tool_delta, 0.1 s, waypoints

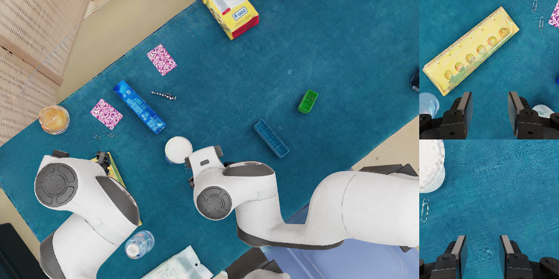R 3 1117 26, -1 97 22, 93 -7 35, 28. L -258 946 -5, -6 100 1, 27 0 96, 32. Camera 1224, -1 100 10, 100 1 0

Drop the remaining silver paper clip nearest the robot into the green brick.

R489443504502523512499 L500500500500499500501
